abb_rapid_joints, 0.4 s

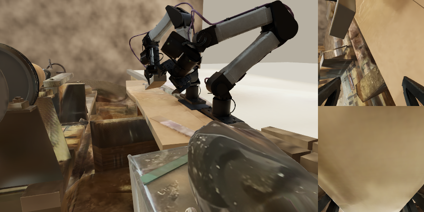R joints -58 100 66 -80 -15 34, 148 -300 108, 2 46 -89, -100 8 2, 75. L joints -9 43 23 -37 45 113, 161 -3 142, 26 -76 -59, -56 38 -73, 79. Camera 356 782 263, -19 -95 -25, -98 20 -1
T_ROB_R: MoveAbsJ [-58.0,99.8,66.4,-79.7,-15.0,33.8], vmax, fine, tool0;
T_ROB_R: g_MoveTo 74.5;
T_ROB_L: MoveAbsJ [-9.3,42.7,23.1,-37.1,45.0,113.1], vmax, fine, tool0;
T_ROB_L: g_MoveTo 79.3;

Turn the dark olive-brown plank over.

T_ROB_R: g_MoveTo 34.1;
T_ROB_L: MoveAbsJ [-17.1,49.9,18.4,-10.5,55.4,110.8], vmax, fine, tool0;
T_ROB_L: g_MoveTo 79.5;
